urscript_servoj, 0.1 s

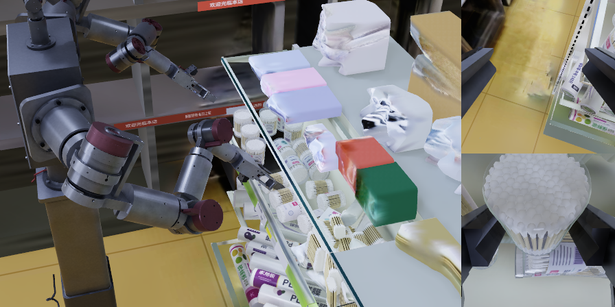R joints 146 -87 -126 -75 7 83 -138, 544 -111 25, 69 11 -71, -15 99 0, 46. L joints 27 75 -6 -119 -27 126 -120, 437 291 112, 66 23 -71, 31 -95 -1, 70. Camera -2 -1525 1283, 22 76 -61, 96 -28 0
servoj([2.5499, -1.5202, -2.2045, -1.3035, 0.1207, 1.4468, -2.4002]) # right
rq_move(113) # right
servoj([0.4653, 1.3141, -0.1061, -2.0824, -0.4746, 2.1963, -2.0911]) # left
rq_move(39) # left

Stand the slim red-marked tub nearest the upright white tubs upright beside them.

servoj([2.5513, -1.5268, -2.1822, -1.3516, 0.1165, 1.5047, -2.3788]) # right
rq_move(154) # right
rq_move(35) # left
